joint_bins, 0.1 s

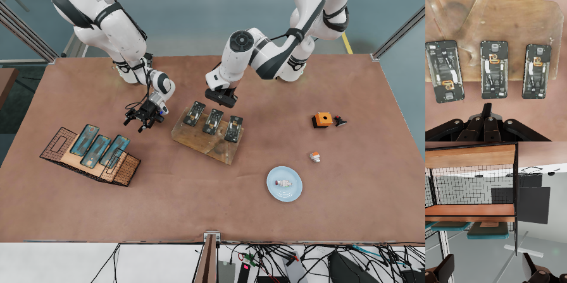R joints 32 30 17 -148 -108 75 -4, 468 -397 172, 88 -45 12, 45 89 2, 89. L joints -26 10 -26 -117 -5 129 -25, 362 57 238, -8 -15 -99, -38 -91 17, 0. Camera 824 30 934, -35 -2 -94, 0 100 -2

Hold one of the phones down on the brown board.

128 127 128 127 127 129 128 254 128 128 128 128 128 128 128 0
